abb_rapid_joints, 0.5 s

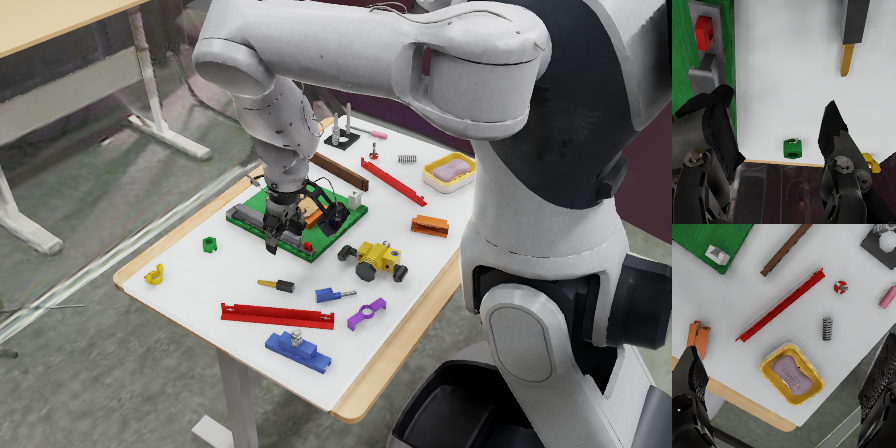R joints -72 -37 77 -127 -34 4 86, 369 -237 263, 35 24 -91, 57 -82 0, 109. L joints -10 -74 52 -89 100 -35 1, 390 140 75, 12 0 -99, -16 99 -2, 54. Camera -219 846 883, 43 -64 -64, -83 -56 0
T_ROB_R: MoveAbsJ [-72.3,-37.2,77.5,-127.1,-34.1,4.2,86.3], vmax, fine, tool0;
T_ROB_R: g_MoveTo 109.1;
T_ROB_L: MoveAbsJ [-9.9,-74.4,51.7,-88.5,99.6,-35.3,0.6], vmax, fine, tool0;
T_ROB_L: g_MoveTo 54.1;

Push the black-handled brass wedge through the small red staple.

T_ROB_R: g_MoveTo 108.8;
T_ROB_L: MoveAbsJ [-8.9,-69.4,52.8,-92.8,97.0,-35.1,-0.5], vmax, fine, tool0;
T_ROB_L: g_MoveTo 55.1;
